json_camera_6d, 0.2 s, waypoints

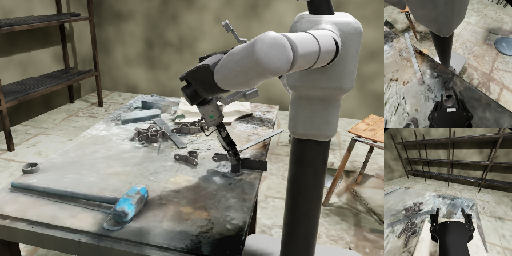R 44 -297 1621, -97 22 12, 3 -38 93, 70. L 130 85 1150, 43 77 47, 34 34 -87, 37. Camera 565, -1 -93 -37
{"right": {"position": [0.044, -0.297, 1.621], "rotation": [-0.247, -0.900, -0.359, 0.030, -0.377, 0.926], "gripper": 0.070}, "left": {"position": [0.130, 0.085, 1.150], "rotation": [0.833, -0.542, 0.114, 0.343, 0.345, -0.874], "gripper": 0.037}}

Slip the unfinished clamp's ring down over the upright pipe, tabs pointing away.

{"right": {"position": [0.044, -0.297, 1.621], "rotation": [-0.247, -0.900, -0.359, 0.030, -0.377, 0.926], "gripper": 0.070}, "left": {"position": [0.130, 0.087, 1.151], "rotation": [0.838, -0.533, 0.120, 0.343, 0.341, -0.875], "gripper": 0.000}}
